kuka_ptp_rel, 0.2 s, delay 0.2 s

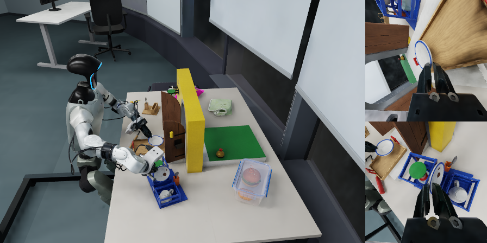R joints -53 -78 39 43 43 26 79, 313 -305 119, 38 56 -73, 64 -73 -23, 5. L joints -40 29 -50 -34 61 32 -69, 282 -26 80, 57 -49 -66, -51 42 -75, 5. Camera 367 -1108 909, 6 82 -57, 100 -8 0

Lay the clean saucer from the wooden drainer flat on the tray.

R: GRIP(0.0)
L: PTP_REL {A1 -0.04, A2 -0.09, A3 0.06, A4 -0.06, A5 0.07, A6 0.05, A7 -0.17}
L: GRIP(0.0)
